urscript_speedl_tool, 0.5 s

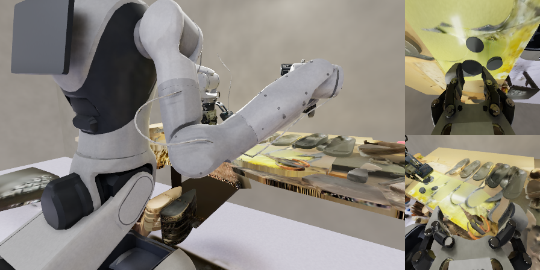R 292 42 718, 17 30 94, 98 5 -19, 126. L 34 165 1024, 4 99 13, -67 12 -73, 40. Camera 235, 0 17 99, 100 1 0

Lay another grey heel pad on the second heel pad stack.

speedl(in_tool([0.000, 0.000, 0.000, 0.00, 0.00, 0.00]), a=5) # right
rq_move(0) # right
speedl(in_tool([0.033, 0.005, 0.059, -0.11, 0.19, -0.03]), a=5) # left
rq_move(198) # left
